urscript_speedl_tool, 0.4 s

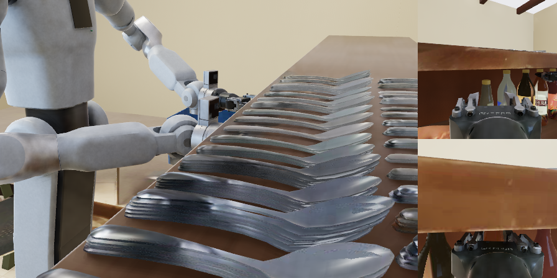R 189 250 693, 84 -6 -54, -54 0 -84, 36. L 153 264 1117, 65 -7 -76, -76 0 -65, 51. Camera 494, 0 31 95, 100 0 0

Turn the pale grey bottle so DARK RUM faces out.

speedl(in_tool([0.000, 0.002, 0.000, 0.68, 0.01, 0.03]), a=5) # right
rq_move(255) # right
speedl(in_tool([0.000, 0.000, 0.000, 0.00, 0.00, 0.00]), a=5) # left
rq_move(125) # left
